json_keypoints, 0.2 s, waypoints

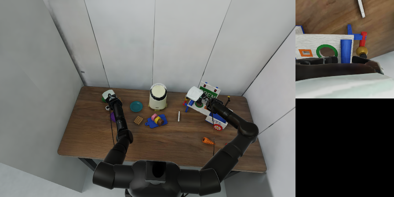R 573 -252 148, 24 -15 -96, 48 88 -2, 29, tips -42 130 170, -41 184 164, -32 123 99, -54 126 97, -74 129 93. L 596 320 33, 13 -24 -96, 84 54 -2, 46, tips 12 119 181, 13 188 175, 16 127 110, 35 129 106, 53 131 102. Camera -137 25 1165, 57 4 -82, 6 -100 0
{"right": {"points": [544.5, -234.2, 263.4, 561.7, -273.9, 148.8, 585.3, -231.0, 147.9], "thumb": [-42.3, 130.1, 169.8], "index": [-41.1, 184.0, 163.9], "middle": [-32.2, 122.7, 99.5], "ring": [-54.0, 126.1, 97.3], "little": [-73.6, 128.9, 93.4]}, "left": {"points": [580.6, 348.0, 148.7, 624.0, 337.8, 32.4, 568.2, 301.8, 33.7], "thumb": [11.9, 119.4, 181.3], "index": [13.4, 188.0, 175.3], "middle": [16.4, 127.0, 109.6], "ring": [34.7, 129.2, 105.9], "little": [52.8, 130.6, 102.2]}}

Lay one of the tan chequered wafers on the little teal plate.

{"right": {"points": [544.5, -234.1, 263.1, 560.0, -276.9, 148.7, 586.8, -228.2, 147.6], "thumb": [-42.2, 130.9, 169.6], "index": [-41.0, 183.4, 163.9], "middle": [-32.2, 122.7, 99.4]}, "left": {"points": [585.0, 311.4, 171.5, 606.6, 286.2, 55.8, 588.4, 278.0, 55.9]}}
